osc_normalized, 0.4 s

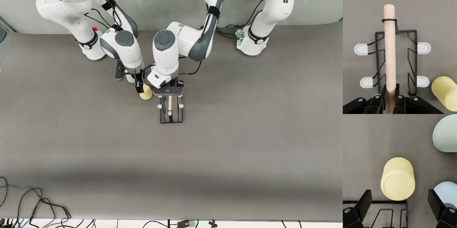R 320 -162 104, 0 0 -100, -100 0 0, 88. L 401 -2 172, 0 1 -100, 0 -100 -1, 16. Camera 798 34 936, -34 -4 -94, 0 100 -4

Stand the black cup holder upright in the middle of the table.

[0.002, -0.001, -0.129, 0.000, 0.000, 0.000, -1.00, -0.001, -0.003, 0.002, -0.004, -0.003, -0.005, -0.26]
